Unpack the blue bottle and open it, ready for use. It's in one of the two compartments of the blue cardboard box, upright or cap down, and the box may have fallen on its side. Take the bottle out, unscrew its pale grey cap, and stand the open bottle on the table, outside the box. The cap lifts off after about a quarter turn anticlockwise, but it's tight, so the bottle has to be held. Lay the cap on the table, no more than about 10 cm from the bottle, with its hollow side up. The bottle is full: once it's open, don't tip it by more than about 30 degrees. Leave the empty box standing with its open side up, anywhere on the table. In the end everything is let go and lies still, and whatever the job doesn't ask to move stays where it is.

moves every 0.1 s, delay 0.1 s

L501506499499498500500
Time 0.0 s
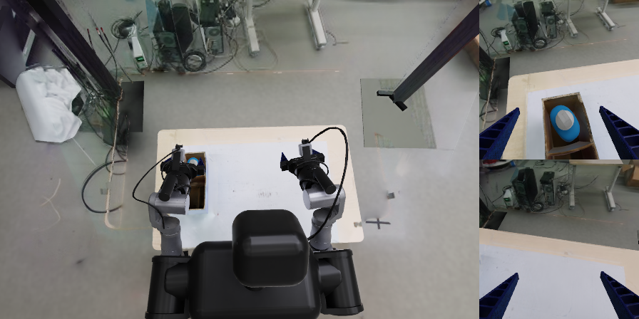C572 R559772348481556581597500523104e575770244 L451778342507560580600500491103e446771235

L503511498498496500500
L505517497498495500473e494499492
L505517497498495500473e487498491
L503517496497496500485
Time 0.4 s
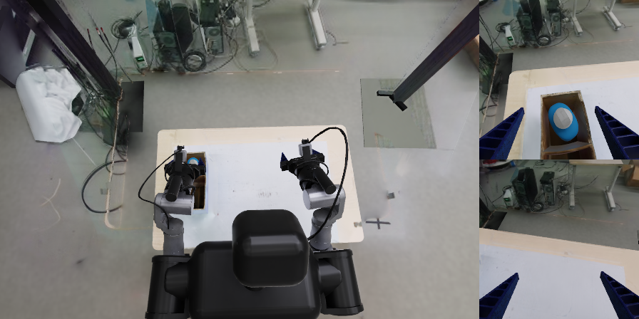C572 R559772348481556581597500523103e575770244 L452782342502561579600500497085e446771233

L503512497498497500500
L502510498499497500500e489498498
L502507499e480496499
L501507499499499501485
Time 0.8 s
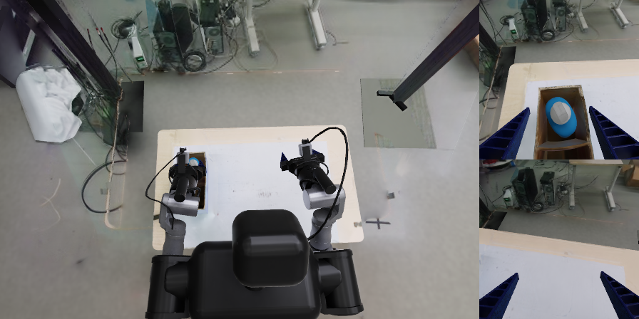C572 R559772348481556581597500523103e575770244 L453786341499563578600499502077e444771232

L501507499499498500485
L502507499499498500492e487497502
L501507499499498500500e483495503
L501506499
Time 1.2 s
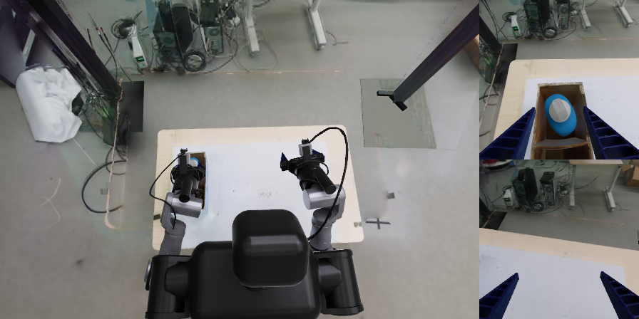C572 R559772348481556581597500523103e575770244 L453789340497564577600500505063e439770232

L501503500
hold
hold
hold
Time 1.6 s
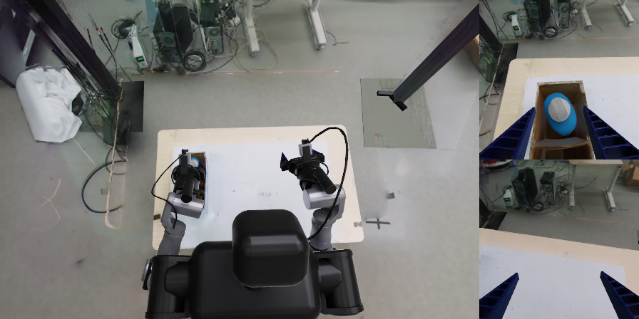C572 R559772348481556581597500523103e575770244 L454790340496564577600500505063e437769232

L499508504499499500500
L499516508
L500519507
L500518504e490497500
L499516502e488496501
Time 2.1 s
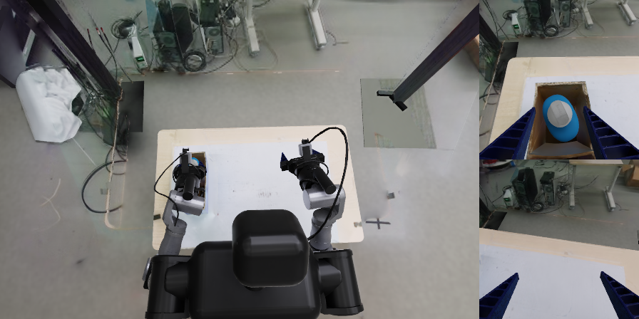C572 R559772348481556581597500523103e575770244 L453795343496564576600500506063e438769232

L499512502
L500509502
L500506501
L500506500
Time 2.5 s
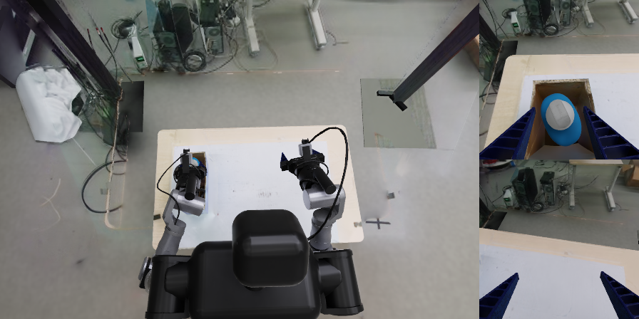C572 R559772348481556581597500523103e575770244 L453800344496564576600500506063e435769232

L500506500e494498500
L500507499e493498500
L500506500
L501504500
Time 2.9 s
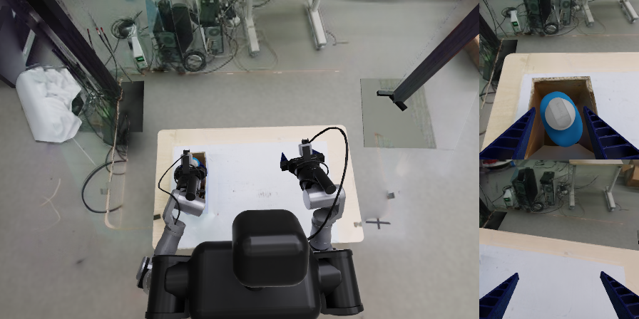C572 R559772348481556581597500523103e575770244 L453802344496565576600500506063e434768232

L500503499500499500460
L500502499500499500460
L501502499499500500460e496498501
L500502500499500500464e495498501
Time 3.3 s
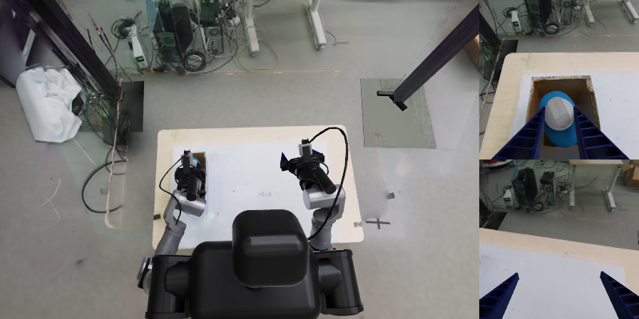C572 R559772348481556581597500523103e575770244 L453803344495564576600500507037e434768232

L500502499500500500464
L500502499500500500464
L500502499
hold
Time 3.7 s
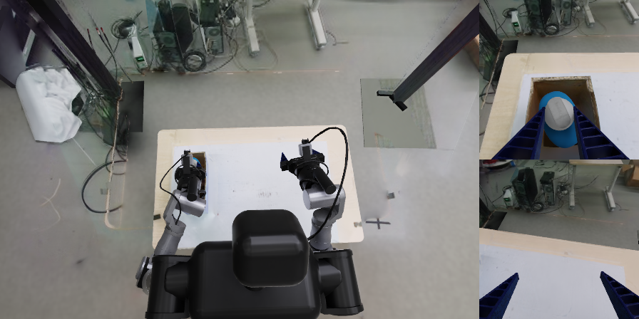C572 R559772348481556581597500523103e575770244 L453803344495564577600500507037e433768232

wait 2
R499500500 L500496499
R499499499500499500500 L500490499
R497499498500497501500e524496500 L501476500
R497498497500496501500e532494500 L501462503
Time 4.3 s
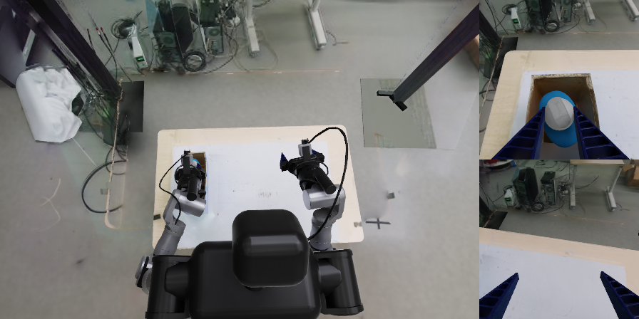C572 R558772348480556580597501524103e577770244 L453801343495566575600500507037e433768233

R499500497500496499500 L501466505
R497498497500496500500 L500466505
R496498496500495501500e521494500 L500463503
R497497496500495500500e525492500 L500456504
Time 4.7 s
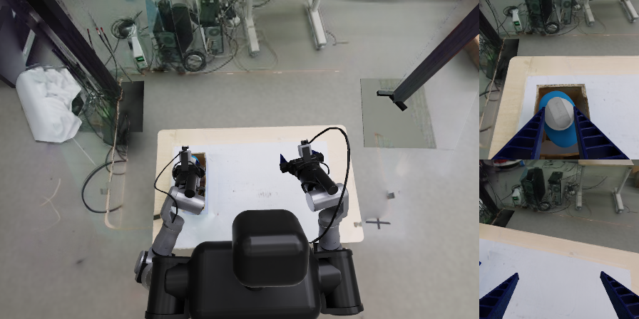C572 R557771347475556579596502529103e585768244 L454790343495566575600500507037e432767238

R499500497500497499500 L500471504
R496498497500496501500 L500471504
R494498495500493501500 L500466502
R497497496500493501500 L500455504
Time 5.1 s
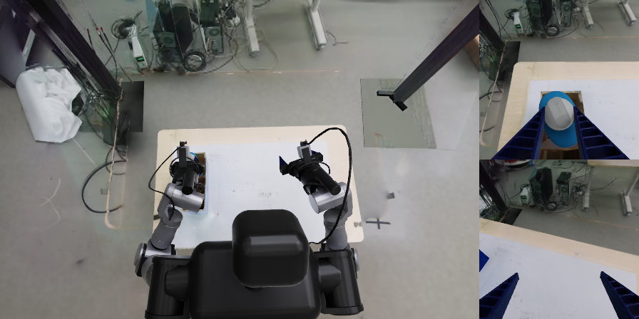C572 R555770345468556577593503536103e591766243 L454778343495566575600500507037e431765246

R499498497500496501500 L500469503
R498497497500495501500 L502470503502503500490
R494497494500492501500e514494499 L505466500501505500490
R497497496501494501500e512495499 L503467503503504500490
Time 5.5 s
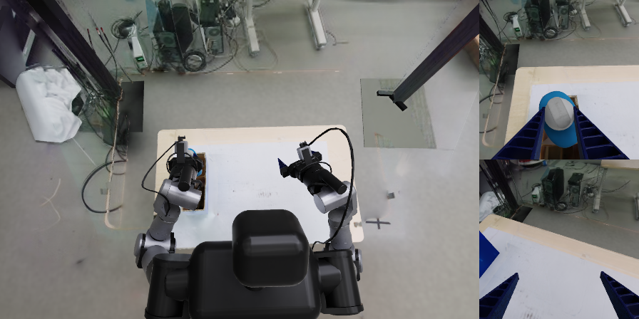C572 R553769343460555573589504545103e594765243 L455766343497567574600500504037e430762254

R496497495501493501500 L508478500503509500490e481486509
R494496493500491502500 L514483496502515500490e473484502
R494495493501490502500 L516483496502517500490
R494495493501490502500 L518485496502518500490
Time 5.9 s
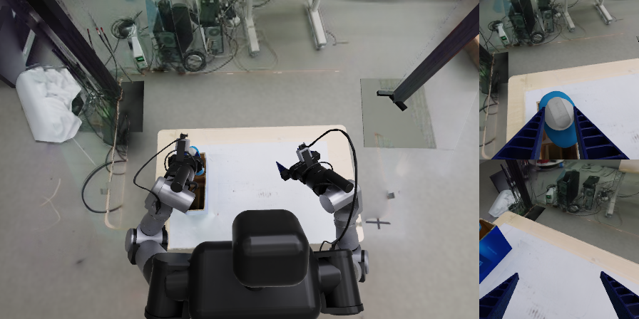C572 R549767341450553568583506556103e599763243 L459759341510566574599500487037e423757258

R493496492501490502500 L518486495503519500490e476484497
R493495493501489502500 L517486495503519500490e472480497
R493496493501489503500 L516488495502518501490
R494495493502490503500 L518488495501518500490
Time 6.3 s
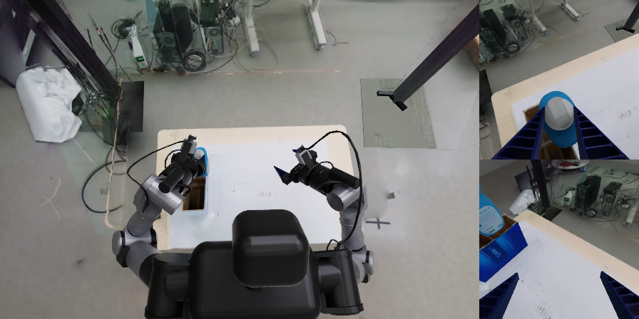C572 R545765337437550560572508569103e602761243 L468755338531566569591500459037e415751257

R493495493502490503500 L518487495501518499490e486484504
R493495493502490503500 L517486496502518499490e485482504
R493495493502490503500 L517487496502518500490
R493495493502490503500 L518487496502518500490
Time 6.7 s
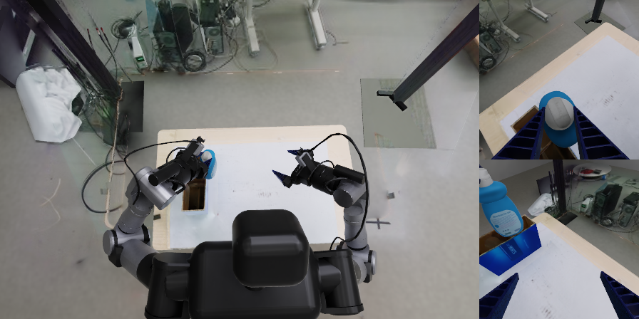C572 R542763333426545550560508580103e603760244 L476751334549566558576500435037e411746259

R493495493502490503494 L518487496502518500490
R493495493502490503494 L518487495501518499490
R492495493502490503493 L519488495501519499490
R492495493502490504500 L518489495501519500490e499485516
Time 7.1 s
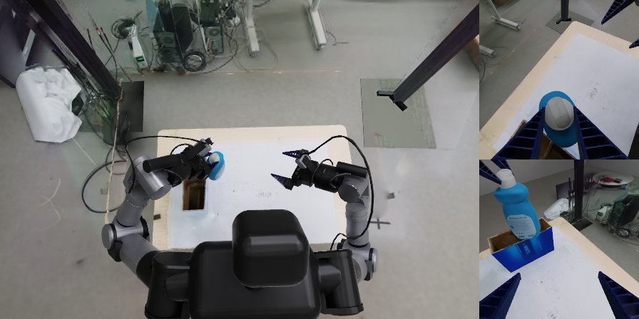C572 R538761330417540540546508588097e604760246 L483747331563565542555500417037e411742264

R492495492502490504495 L519489495501518500490e500483517
R492495492502490504500 L519488495501518500490
R491495492503490504495 L519489494501518500490
R490495492503490505500 L519489494501518500490
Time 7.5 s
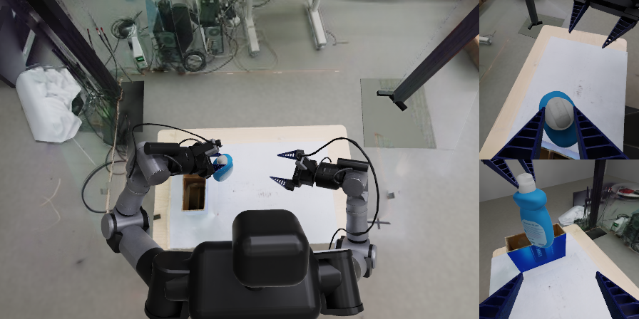C572 R534758327410534528532506594092e603759249 L491744327572565523530501405037e413737272

R490495491502490505495 L520489494501519500490
R491495492502490505500 L520488494501519499490e508479521
R490495492503490505495 L520489494500519499490e508477520
R490495492503491505500 L518490496501518500490
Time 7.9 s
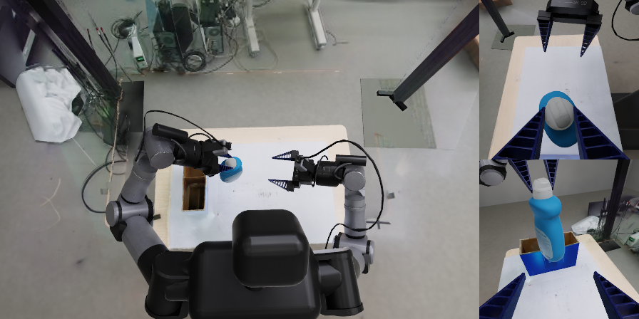C572 R531756323405526516518504598086e602759252 L499740323576565502502501400037e418731280

R492495493502492505500 L518490494501518500490
R494496494501493504500 L517490495500515500490
R495498496501495502500 L513493497500511500490e507480512
R496499497501497502500 L510494498501509500490e502480509
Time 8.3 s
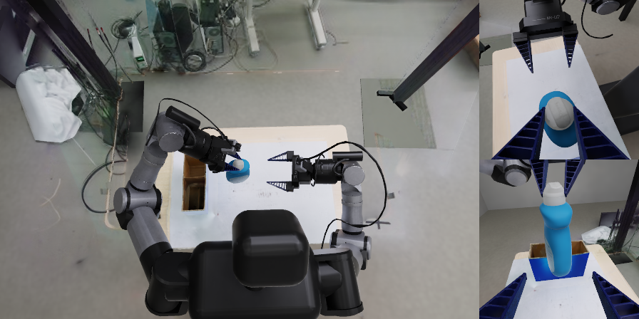C572 R528755320402520506507501600084e600759255 L505737320574565484478501403037e424725288

R497499498 L507495500501507501490
R497499498500498501500 L508495498500507500490
R498499498 L507496498500506499490
R498499498501498501500 L506496499501505499490e502488504
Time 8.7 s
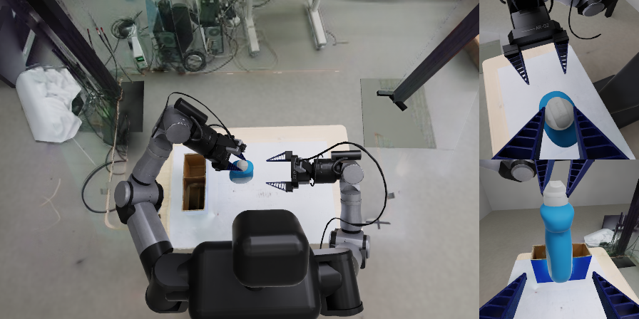C572 R527754320402519504504501600084e599760256 L508736319571566476467501406037e427720291

R498499499 L505496499501503500490e499487503
R498499499 L504497501501503500490
R498499498500499501500 L506496500501504500490
R498499498 L505496499500504500490
